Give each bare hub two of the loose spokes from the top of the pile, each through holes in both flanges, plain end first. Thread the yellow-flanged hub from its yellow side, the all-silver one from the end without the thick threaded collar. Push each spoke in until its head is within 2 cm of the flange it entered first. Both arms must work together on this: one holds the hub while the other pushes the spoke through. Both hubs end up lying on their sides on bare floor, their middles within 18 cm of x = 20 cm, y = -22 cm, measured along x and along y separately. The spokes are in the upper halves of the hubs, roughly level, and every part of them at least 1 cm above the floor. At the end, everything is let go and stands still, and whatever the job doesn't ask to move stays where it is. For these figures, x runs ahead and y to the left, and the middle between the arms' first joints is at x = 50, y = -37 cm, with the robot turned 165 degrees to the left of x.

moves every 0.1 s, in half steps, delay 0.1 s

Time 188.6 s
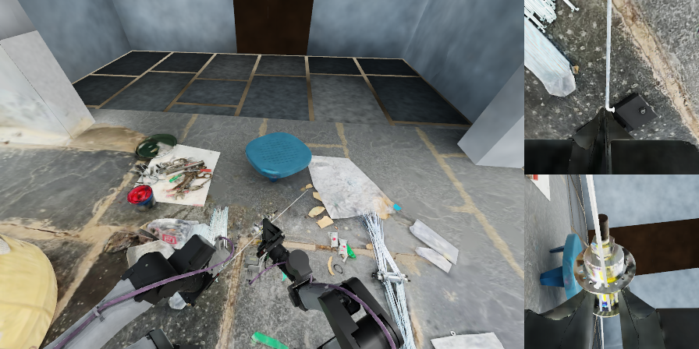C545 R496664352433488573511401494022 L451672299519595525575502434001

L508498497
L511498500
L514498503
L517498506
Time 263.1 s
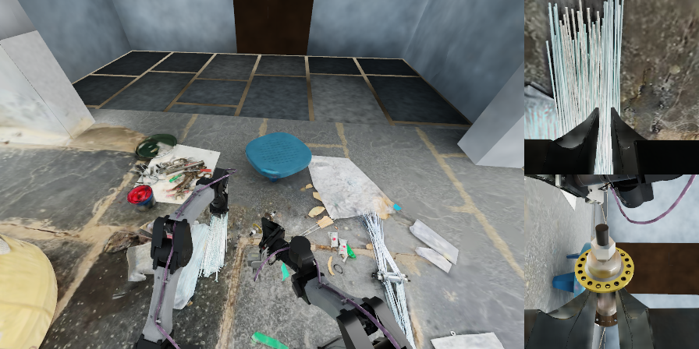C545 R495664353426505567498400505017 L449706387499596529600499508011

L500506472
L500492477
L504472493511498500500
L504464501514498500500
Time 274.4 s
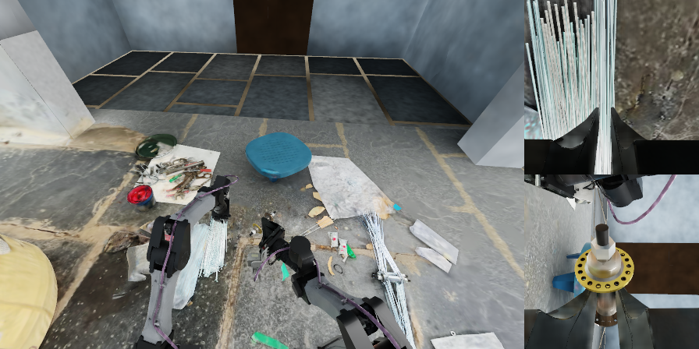C545 R495664353426505567498400505017 L451713385501594533600496508010

L496532484492500503500
L496530484492500503500
L494530486492500503500
L496528484493500501500
L496530484492500503490
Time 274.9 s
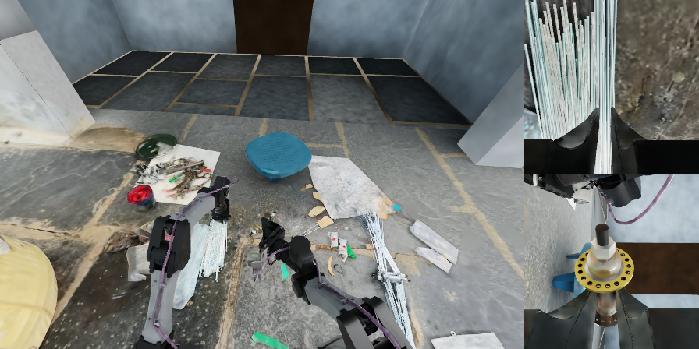C545 R495664353426505567498400505017 L451714385501594534600496508010

L496528484492500503490
L496526484492500503500
L497526486492500503500
L497526486493500501500
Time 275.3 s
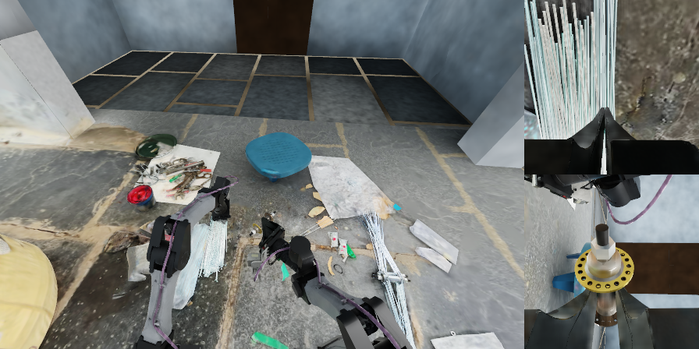C545 R495664353426505567498400505017 L451714385501594534600496508000

L497526486493500501500
L496526484492500503500
L496526484492500503500
L496526484492500503500
L496526484492500503500
L497526486492500503500
L497524486492500503500
L497524486493500501500
L497524486493500501500
L497524486493500501500
L497522489493500501500
L497522489493500501500
L497520492493500501500
L497520492493500501500
L497520492494500503500
L497520492
L497520492
L497520492
L497520492
L497520492
L497520492
L497518492
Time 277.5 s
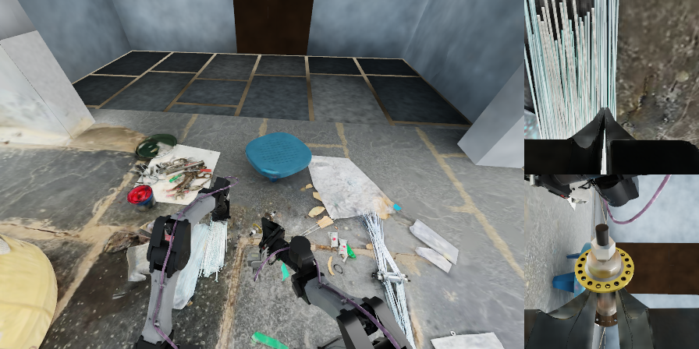C545 R495664353426505567498400505017 L450715384501595533600496508000

L499516493
L499512496
L499512496
L499512496
L499490496
L499468496
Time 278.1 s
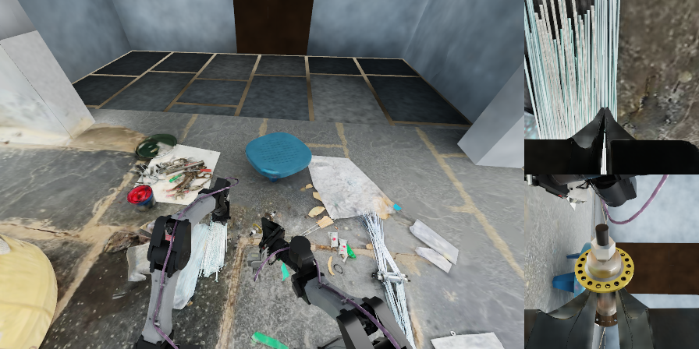C545 R495664353426505567498400505017 L450716384501595532600496508000

L500464500
L504462516507500499500
L507464524511500497517
L506464523511500497517
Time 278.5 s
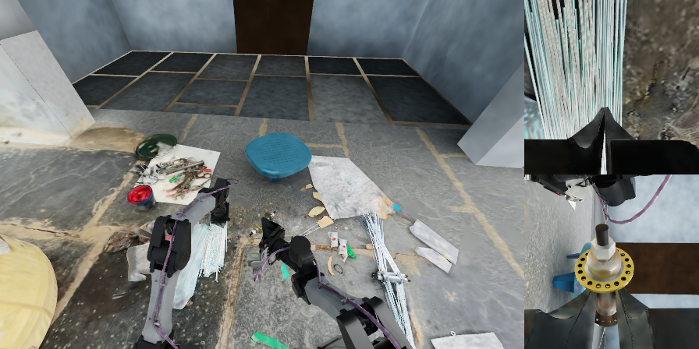C545 R495664353426505567498400505017 L449716380499597526600498508002

L506464523510500496514
L506466523508500497500
L506464523511500497500
L507466524511500497500
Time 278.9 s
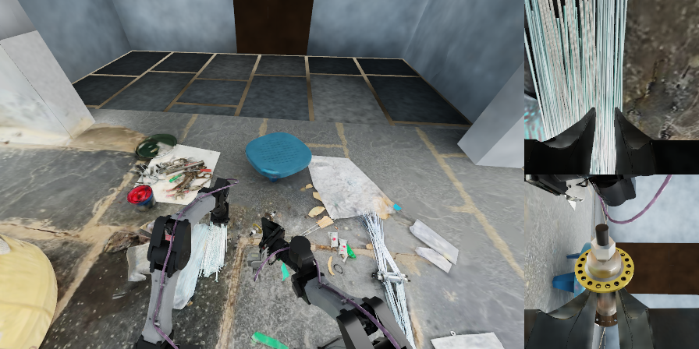C545 R495664353426505567498400505017 L449715380499597526600499508017

L506478523511500497500
L506486523511500497500
L506492520508500497500
L504500513
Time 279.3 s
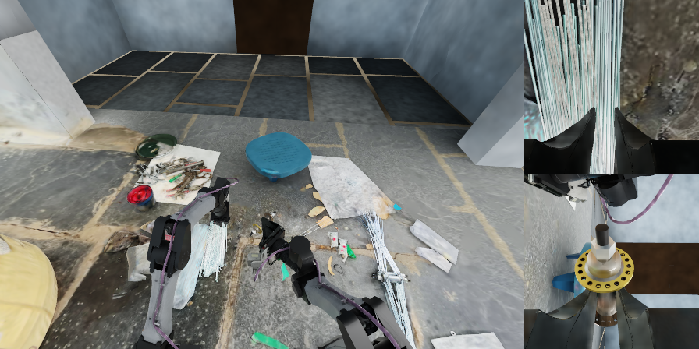C545 R495664353426505567498400505017 L450715382500596528600498508017

L503500508
L503506508
L501512507
L501516504
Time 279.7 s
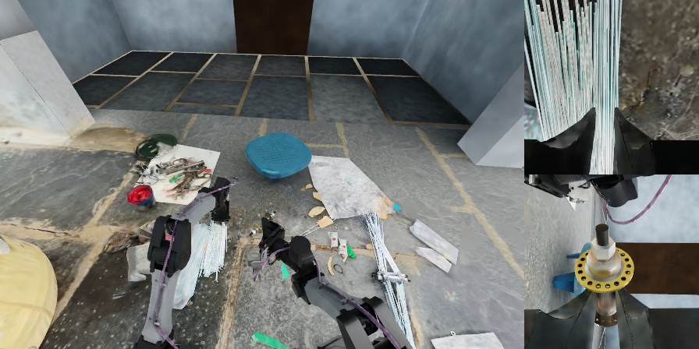C545 R495664353426505567498400505017 L450715383500596530600497508017

L500516500
L500514500
L500514497
L500514497
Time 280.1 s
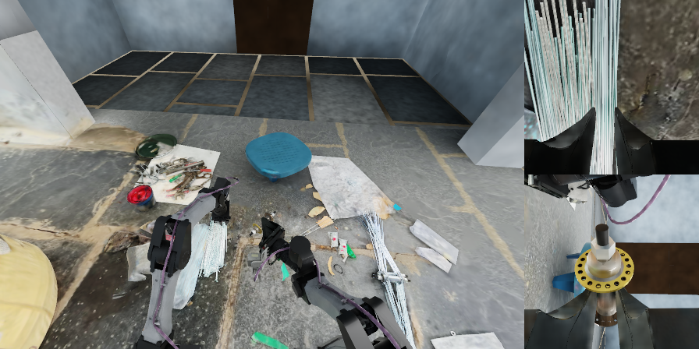C545 R495664353426505567498400505017 L450716384501595531600497508017

L499514496
L500514497
L499514496
L499514496
L499514496
L499512496500500500482
L499510496500500500482
L501472493497500500494
L501434490
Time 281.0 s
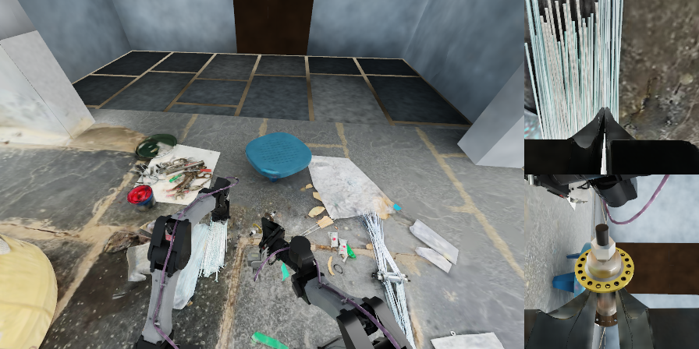C545 R495664353426505567498400505017 L450716384499595532600498508000

L504428499
L511424528514500494500
L513446530516500493500
L510462521513500493500
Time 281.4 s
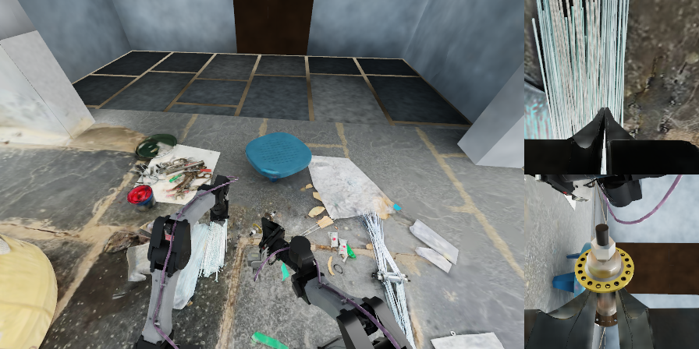C545 R495664353426505567498400505017 L449712381498597525600500508000

L510470521511500494500
L508476520511500494500
L508480520511500494500
L507480516510500496500
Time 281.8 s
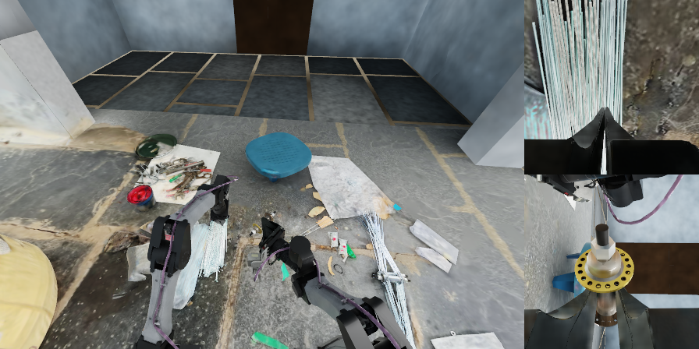C545 R495664353426505567498400505017 L449712382498596527600499508000

L506480509507500496500
L506482506506500497500
L506482506506500497500
L506480506506500497500
L506480506504500496500
L506480506504500496500
L506480506504500496500
L506480506506500497500
L504480507506500497500
L504480507506500497500
L504480507506500497500
L504480507506500497500
L504480507506500497500
L504480507506500497500
L504482507506500497500
L504482507506500497500
